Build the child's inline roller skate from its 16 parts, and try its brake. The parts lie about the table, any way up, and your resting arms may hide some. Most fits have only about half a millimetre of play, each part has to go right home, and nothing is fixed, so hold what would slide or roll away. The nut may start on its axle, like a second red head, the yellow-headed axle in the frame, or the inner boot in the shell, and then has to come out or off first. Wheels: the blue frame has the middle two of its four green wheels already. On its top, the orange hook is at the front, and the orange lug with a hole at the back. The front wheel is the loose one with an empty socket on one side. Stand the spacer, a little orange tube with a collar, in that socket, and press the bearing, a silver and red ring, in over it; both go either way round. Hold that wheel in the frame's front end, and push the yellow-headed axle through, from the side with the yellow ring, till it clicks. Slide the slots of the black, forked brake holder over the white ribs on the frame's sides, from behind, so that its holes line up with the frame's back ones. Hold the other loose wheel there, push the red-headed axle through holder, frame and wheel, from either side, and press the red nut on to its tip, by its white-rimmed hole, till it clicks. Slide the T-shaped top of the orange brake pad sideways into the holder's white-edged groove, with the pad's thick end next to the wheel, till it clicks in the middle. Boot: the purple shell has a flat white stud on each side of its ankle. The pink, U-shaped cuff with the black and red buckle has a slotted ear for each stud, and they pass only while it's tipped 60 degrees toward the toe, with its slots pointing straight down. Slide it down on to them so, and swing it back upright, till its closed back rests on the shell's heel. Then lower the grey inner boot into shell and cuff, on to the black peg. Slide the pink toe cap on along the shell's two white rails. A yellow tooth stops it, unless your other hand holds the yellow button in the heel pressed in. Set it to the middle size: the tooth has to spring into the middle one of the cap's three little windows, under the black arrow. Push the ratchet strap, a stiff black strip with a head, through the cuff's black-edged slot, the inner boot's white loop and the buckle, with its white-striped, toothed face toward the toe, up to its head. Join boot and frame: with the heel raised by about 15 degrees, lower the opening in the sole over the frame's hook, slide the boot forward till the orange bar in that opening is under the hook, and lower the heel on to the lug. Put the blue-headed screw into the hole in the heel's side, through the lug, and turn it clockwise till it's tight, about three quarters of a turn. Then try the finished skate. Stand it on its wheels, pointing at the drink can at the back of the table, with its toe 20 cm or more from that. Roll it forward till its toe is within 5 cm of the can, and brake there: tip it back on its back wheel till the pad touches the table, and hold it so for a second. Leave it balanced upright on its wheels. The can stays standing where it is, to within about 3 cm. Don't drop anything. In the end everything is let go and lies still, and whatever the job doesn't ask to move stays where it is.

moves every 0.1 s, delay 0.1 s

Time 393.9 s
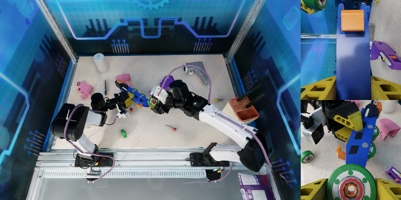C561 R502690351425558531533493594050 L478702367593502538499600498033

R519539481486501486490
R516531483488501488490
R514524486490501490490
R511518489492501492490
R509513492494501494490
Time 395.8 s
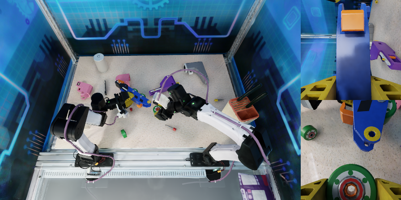C561 R507701346435573522534501594050 L478702367593503538499600497033

R499497501
R499497501
R498498502499500499490
R497498504497500497490
R496498506495500495490
R496498506493500493490
R498499504492500492490
R500501502492500491490
R501503500492500492490
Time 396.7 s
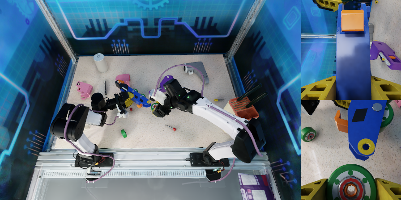C561 R505700349439577517533505594050 L478702367593503538499600497033

R502504500492500492490
R501504500494500494490
R500503500495500495490
R499503501497500496490
R498502502497500497490
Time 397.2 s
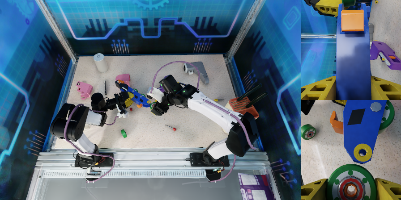C561 R504701350443581513534508594050 L478702367593503538499600497033

R499501502498500498490
hold
hold
hold
hold
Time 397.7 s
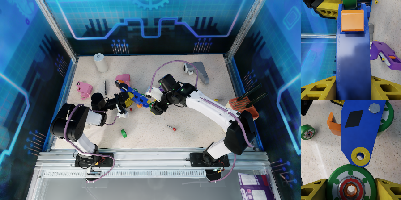C561 R503701351444582513534509594050 L478702367592503538499600497033

hold
hold
hold
hold
R500503499499500499490
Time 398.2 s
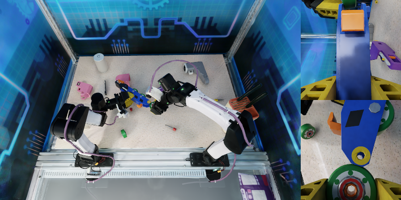C561 R503701351445583512534509594050 L478702367592503538499600497033

R499504499
R498505501499500498490
R498504502
R497502503
R497501502
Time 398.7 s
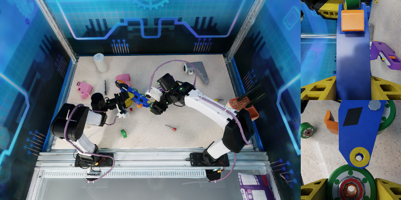C561 R503702351446584511534510594050 L478702367592503538499600497033

R497501502
R497502501
R497504501
R497505501
R497505501
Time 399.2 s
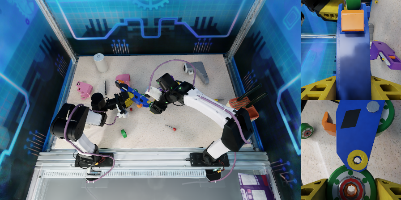C561 R503702352447584511534510593050 L478703367592503538498600497033

R497504501
R497504501
R497504500
R498503501
R498503500
R498503500
R498503500
